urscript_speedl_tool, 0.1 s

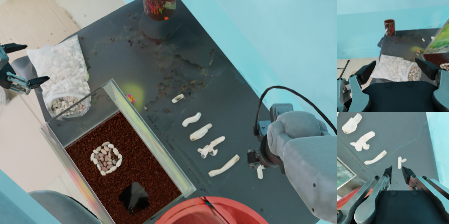R 221 1035 211, 0 100 0, 100 0 8, 30. L -319 959 455, 65 58 49, 60 0 -80, 100. Camera 1096, 0 95 32, 100 0 0

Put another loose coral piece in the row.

speedl(in_tool([-0.001, 0.006, 0.007, 0.05, 0.08, -0.17]), a=5) # right
rq_move(181) # right
speedl(in_tool([0.000, 0.000, 0.000, 0.00, 0.00, 0.00]), a=5) # left
rq_move(0) # left
